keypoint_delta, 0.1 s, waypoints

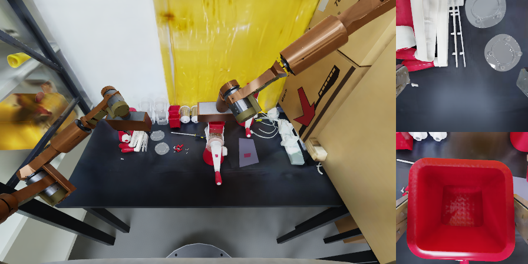R 71 499 484, -2 88 47, 100 0 4, 65. L -280 608 512, 2 97 23, 100 0 -6, 84. Base. Head 0 50. Camera 746, -1 76 65, 100 1 0

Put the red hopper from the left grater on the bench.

R500484499507500501494499501 L500499501501500500500501499 B500500500 E500496
